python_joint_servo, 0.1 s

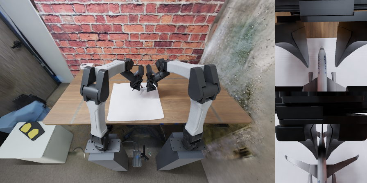R joints 17 109 88 -51 -47 -64, 360 -40 113, -1 76 -65, 100 -1 -3, 46. L joints -20 112 93 -55 42 65, 362 31 111, -3 -69 -72, -100 3 1, 13. Camera -152 39 633, 68 0 -73, -2 -100 -2
right.servo_j([0.294, 1.898, 1.532, -0.892, -0.815, -1.121])
right.gripper.move(0.046)
left.servo_j([-0.342, 1.947, 1.627, -0.965, 0.728, 1.136])
left.gripper.move(0.013)

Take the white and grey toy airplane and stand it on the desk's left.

right.servo_j([0.252, 1.787, 1.505, -0.897, -0.819, -1.122])
right.gripper.move(0.047)
left.servo_j([-0.318, 1.935, 1.612, -0.967, 0.730, 1.133])
left.gripper.move(0.000)
